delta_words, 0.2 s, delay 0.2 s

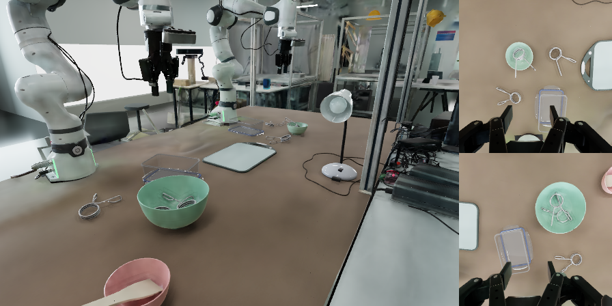R -201 111 810, -1 100 1, -47 0 -88, 60. L 292 106 1533, -3 100 4, -63 1 -78, 60. Camera 465, 0 36 93, 100 1 0

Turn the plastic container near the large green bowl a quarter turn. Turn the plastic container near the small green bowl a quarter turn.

R left 8 down 80 away 97 ccw 4 tipright 1 close 12 L left 121 down 80 away 12 tipnear 2 cw 1 tipright 1 close 11
